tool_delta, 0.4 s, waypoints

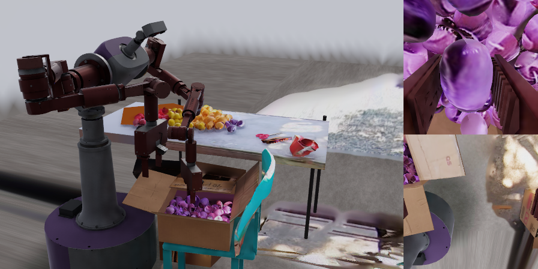R -173 616 1345, -2 100 -3, -35 -3 -94, 92. L -46 880 1610, 0 100 1, 34 1 -94, 30. Camera 738, 0 34 94, 100 0 0

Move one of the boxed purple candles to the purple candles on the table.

R499497500500500500500 L628447430507495531470
